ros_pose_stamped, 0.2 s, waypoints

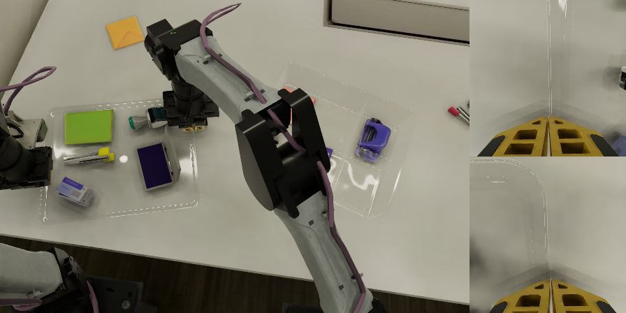R 359 91 17, -1 -2 -100, 27 -96 1, 0. L 194 359 21, 5 1 -100, 27 -96 0, 0. Camera -10 -9 707, 41 1 -91, 13 -99 5
right_pose: {position: {x: 0.3592, y: 0.0913, z: 0.0175}, orientation: {x: 0.991, y: 0.135, z: -0.008, w: 0.008}}
right_gripper: {position: 0.0005}
left_pose: {position: {x: 0.1943, y: 0.3592, z: 0.0209}, orientation: {x: -0.991, y: -0.135, z: -0.025, w: 0.004}}
left_gripper: {position: 0.0003}

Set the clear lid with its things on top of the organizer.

right_pose: {position: {x: 0.3600, y: 0.0942, z: 0.0255}, orientation: {x: 0.991, y: 0.131, z: 0.000, w: 0.000}}
right_gripper: {position: 0.0000}
left_pose: {position: {x: 0.1997, y: 0.3600, z: 0.0261}, orientation: {x: -0.991, y: -0.128, z: -0.037, w: 0.002}}
left_gripper: {position: 0.0000}
